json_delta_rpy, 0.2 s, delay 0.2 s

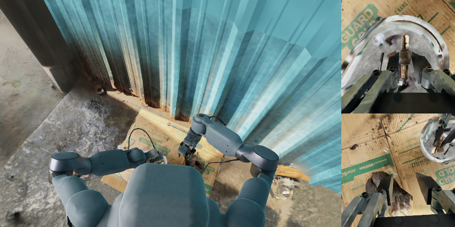R 382 -64 161, -34 24 -91, 57 82 0, 39. L 367 77 58, 18 -34 -92, -88 -47 0, 20. Camera -16 -6 1479, 46 2 -89, 7 -100 1

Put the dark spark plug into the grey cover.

{"left": {"position": {"x": 0.4, "y": -0.3, "z": 0.3}, "rotation": {"roll": -0.2, "pitch": -0.1, "yaw": -0.1}, "grip": 0.35}}
